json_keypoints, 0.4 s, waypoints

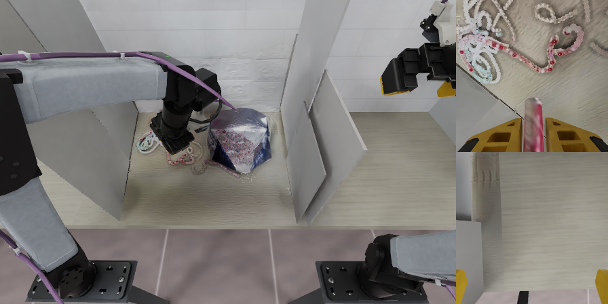R 273 -361 292, 43 -2 -90, -4 -100 0, 93. L 295 147 108, 24 32 -92, -68 -62 -39, 13. Camera -81 -9 549, 62 1 -78, 0 -100 -1
{"right": {"points": [221.5, -359.0, 400.6, 274.9, -304.5, 292.2, 270.7, -417.4, 292.1]}, "left": {"points": [267.1, 108.8, 218.5, 284.1, 136.9, 101.9, 306.6, 157.4, 114.8]}}

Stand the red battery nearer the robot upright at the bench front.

{"right": {"points": [221.3, -358.9, 400.8, 274.8, -304.4, 292.4, 270.6, -417.3, 292.3]}, "left": {"points": [237.9, 120.5, 184.7, 227.7, 157.6, 70.6, 245.7, 165.9, 73.4]}}
